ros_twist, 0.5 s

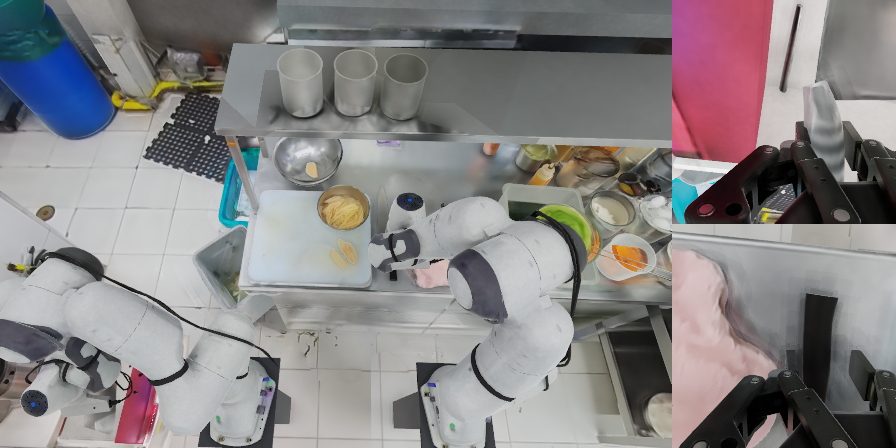R 379 -137 25, -11 0 -99, -7 100 0, 45. L 66 764 -124, 40 2 -92, -14 99 -4, 29. Camera -97 39 1218, 46 1 -89, 3 -100 1

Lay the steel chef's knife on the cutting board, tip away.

right_twist: {linear: {x: 0.001, y: -0.001, z: 0.000}, angular: {x: 0.01, y: -0.01, z: 0.00}}
right_gripper: {position: 0.005}
left_twist: {linear: {x: 0.007, y: 0.021, z: -0.143}, angular: {x: -0.08, y: 0.36, z: -0.01}}
left_gripper: {position: 0.000}
